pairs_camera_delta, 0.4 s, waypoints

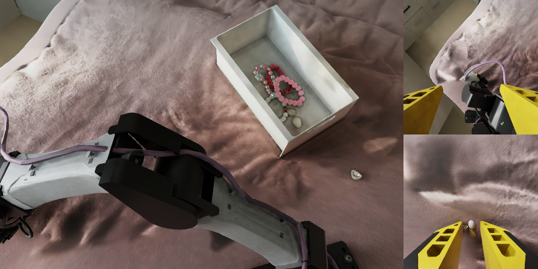R -370 158 725, -40 30 87, 50 -72 48, 28. L -379 -27 490, -17 13 98, 96 -22 19, 94. Camera 706, 1 -59 -81

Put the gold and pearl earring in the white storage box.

R: position x=-1 y=+0 z=+0 rotation rx=+0.0 ry=-0.1 rz=+0.1 grip=-9 | L: position x=+0 y=+0 z=+0
